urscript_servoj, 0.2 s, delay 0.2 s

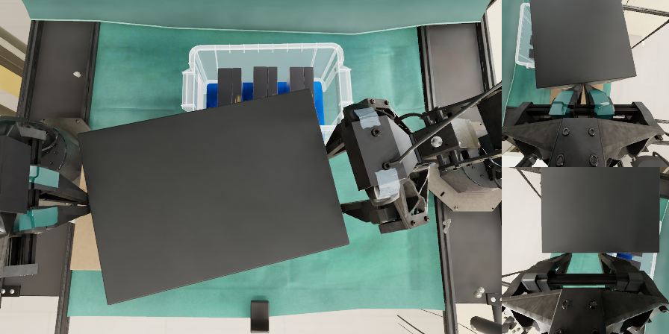R joints 12 -18 11 2 62 -2, -83 -94 326, -15 56 -82, 97 24 -1, 60. L joints -44 -31 14 24 84 -49, -124 220 361, 2 -55 -83, -99 -11 5, 0. Camera -155 13 768, 20 1 -98, 1 -100 -1
servoj([0.2106, -0.3116, 0.1839, 0.0279, 1.0860, -0.0361]) # right
rq_move(0) # right
servoj([-0.7650, -0.5476, 0.2388, 0.4221, 1.4604, -0.8612]) # left
rq_move(255) # left

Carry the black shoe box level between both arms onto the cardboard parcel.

servoj([0.1677, -0.1462, -0.0117, 0.0519, 1.0182, -0.0916]) # right
servoj([-0.9911, -0.6476, 0.3238, 0.5603, 1.5893, -1.0516]) # left
